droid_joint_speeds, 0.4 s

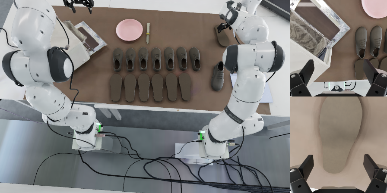R joints 12 30 -25 -95 24 131 137, 715 -487 66, 17 6 -98, -37 93 0, 86. L joints -4 2 1 -90 -2 89 1, 555 409 332, -8 -3 -100, 0 -100 3, 88. Camera -180 20 1085, 33 2 -94, 6 -100 0

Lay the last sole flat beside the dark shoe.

[0.03, 0.06, -0.05, 0.06, 0.00, 0.03, 0.23, 0.02, 0.00, 0.00, 0.00, 0.00, 0.00, 0.00, 0.00, 0.00]
